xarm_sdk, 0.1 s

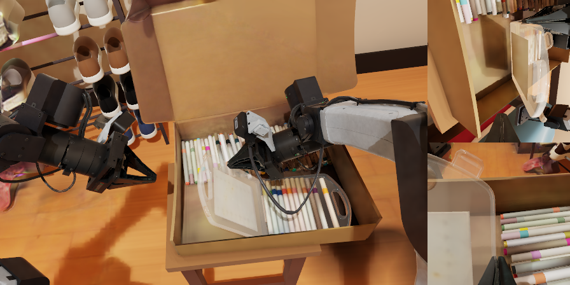R 308 -12 85, -20 89 -42, 98 22 0, 2. L 217 124 152, 20 -71 -67, 10 -67 74, 0. Camera -35 -98 589, 60 21 -77, 20 -97 -11
right.set_servo_cartesian([308.4, -12.4, 85.5, 180.0, -65.3, 102.7])
right.set_gripper_position(15)
left.set_servo_cartesian([217.4, 123.5, 152.0, 132.5, -3.5, 12.3])
left.set_gripper_position(0)

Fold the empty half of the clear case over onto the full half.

right.set_servo_cartesian([308.7, -23.0, 98.7, 181.3, -74.7, 102.0])
right.set_gripper_position(0)
left.set_servo_cartesian([202.7, 86.4, 142.6, 118.5, 0.1, 13.2])
